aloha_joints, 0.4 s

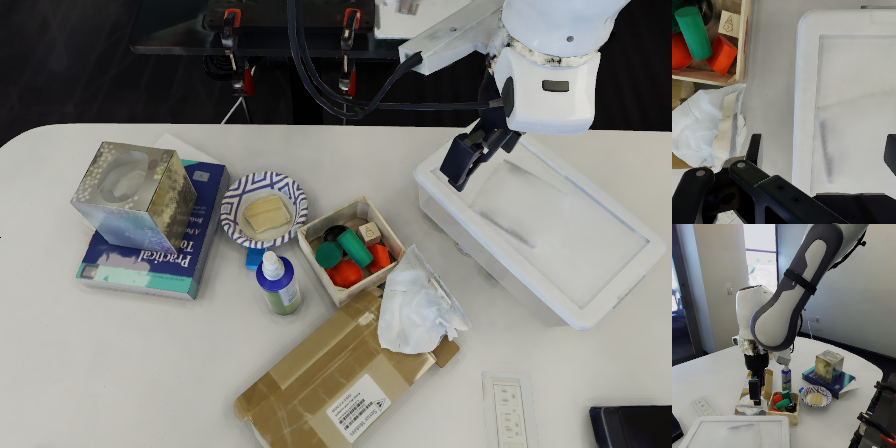R joints 27 25 -1 -126 1 151 -14, 498 251 226, 0 0 -100, -63 78 0, 88. Camera 810 64 687, -45 0 -89, 1 100 0
[0.476, 0.431, -0.013, -2.195, 0.015, 2.633, -0.251, 1.00]

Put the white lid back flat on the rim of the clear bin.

[0.476, 0.413, -0.014, -2.208, 0.013, 2.624, -0.252, 1.00]
